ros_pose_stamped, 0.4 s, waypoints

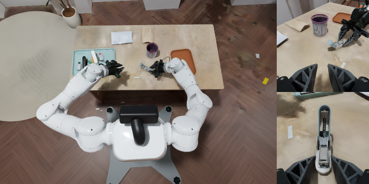R 509 -93 15, 22 70 -68, 95 -30 0, 27. L 473 116 145, 46 -64 -62, -80 -60 1, 18. Camera -39 -3 1189, 30 0 -95, -1 -100 -1
right_pose: {position: {x: 0.5090, y: -0.0927, z: 0.0155}, orientation: {x: -0.740, y: -0.539, z: -0.324, w: 0.239}}
right_gripper: {position: 0.0272}
left_pose: {position: {x: 0.4728, y: 0.1165, z: 0.1449}, orientation: {x: 0.804, y: -0.402, z: 0.389, w: 0.201}}
left_gripper: {position: 0.0182}

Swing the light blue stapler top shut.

right_pose: {position: {x: 0.4802, y: -0.0616, z: 0.0873}, orientation: {x: -0.641, y: -0.567, z: -0.382, w: 0.349}}
right_gripper: {position: 0.0146}
left_pose: {position: {x: 0.4583, y: 0.0595, z: 0.1905}, orientation: {x: 0.625, y: -0.574, z: 0.390, w: 0.359}}
left_gripper: {position: 0.0063}
